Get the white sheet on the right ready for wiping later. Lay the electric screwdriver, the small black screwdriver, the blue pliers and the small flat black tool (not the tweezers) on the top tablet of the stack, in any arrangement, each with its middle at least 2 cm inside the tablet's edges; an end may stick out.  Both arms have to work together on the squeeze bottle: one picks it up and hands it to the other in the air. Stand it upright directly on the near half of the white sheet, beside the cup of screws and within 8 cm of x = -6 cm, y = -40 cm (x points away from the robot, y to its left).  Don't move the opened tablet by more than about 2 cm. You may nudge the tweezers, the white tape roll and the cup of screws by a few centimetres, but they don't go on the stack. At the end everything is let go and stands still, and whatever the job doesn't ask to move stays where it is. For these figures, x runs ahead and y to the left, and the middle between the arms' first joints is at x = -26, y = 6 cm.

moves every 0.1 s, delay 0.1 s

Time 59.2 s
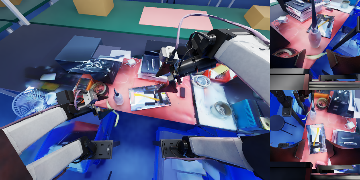C561 R523589308416554499499500600077 L464624298585525546548498412082

R500501498
R501502498
R501502498
R501502499
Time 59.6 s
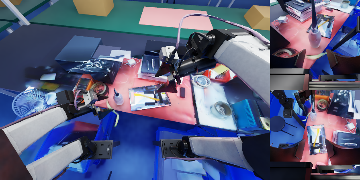C561 R523589308416554498499501600077 L464624298585525546548498412082

hold
hold
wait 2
L502502501
L504503502
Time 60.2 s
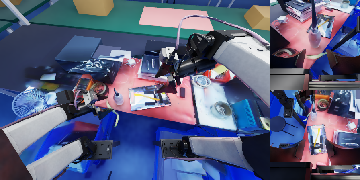C561 R523590308416554498499501600077 L464624298585525547548499412082

L508507505
L511508510
L515509513
L514508518
